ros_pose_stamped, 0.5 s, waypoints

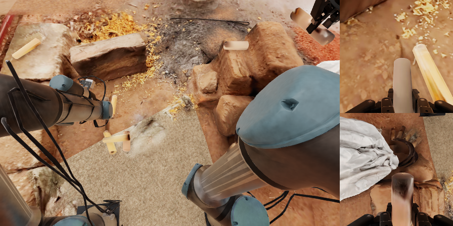R 482 -496 551, 0 0 -100, 6 100 0, 33. L 579 307 19, 22 -18 -96, -38 -92 9, 31. Camera 83 2 841, 45 -9 -89, -10 -99 5
right_pose: {position: {x: 0.4820, y: -0.4962, z: 0.5510}, orientation: {x: 0.028, y: 1.000, z: 0.000, w: 0.000}}
right_gripper: {position: 0.0327}
left_pose: {position: {x: 0.5792, y: 0.3069, z: 0.0186}, orientation: {x: 0.972, y: -0.187, z: 0.124, w: 0.069}}
left_gripper: {position: 0.0313}

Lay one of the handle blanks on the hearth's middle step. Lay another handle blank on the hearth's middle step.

right_pose: {position: {x: 0.4819, y: -0.4964, z: 0.5509}, orientation: {x: 0.027, y: 1.000, z: 0.000, w: 0.000}}
right_gripper: {position: 0.0005}
left_pose: {position: {x: 0.5743, y: 0.2205, z: 0.1455}, orientation: {x: 0.955, y: -0.261, z: 0.124, w: 0.068}}
left_gripper: {position: 0.0000}
